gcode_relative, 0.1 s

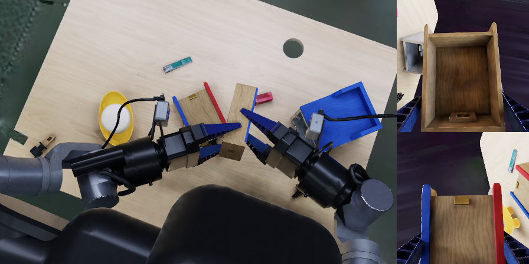R 329 9 185, 37 92 -10, -22 -2 -98, 88. L 294 17 192, 65 -76 -12, 21 3 98, 101. Camera 118 24 1226, 15 6 -99, 35 -94 0

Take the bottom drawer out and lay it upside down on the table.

T1 G91 G1 X0.0 Y0.0 Z0.0 A0.0 B0.0 C0.0 S46.9
T2 G91 G1 X-1.1 Y1.2 Z-0.2 A0.0 B0.0 C0.0 S102.7
